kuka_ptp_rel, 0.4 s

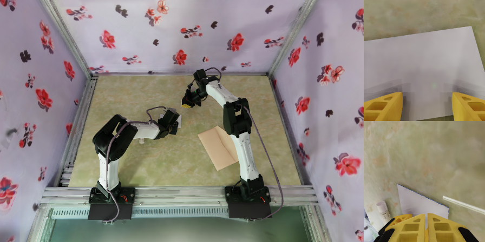R joints 21 141 121 -53 -37 29, 464 -21 64, 0 64 -76, -5 -76 -64, 0. L joints -40 112 57 0 -18 -23, 368 55 14, 62 -12 -78, -20 -98 -1, 43. Camera -175 -1 960, 51 -1 -86, -1 -100 0

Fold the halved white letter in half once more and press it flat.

L: PTP_REL {A1 -1.02, A2 -0.30, A3 -0.56, A4 0.35, A5 -0.71, A6 -0.91}
L: GRIP(44.1)
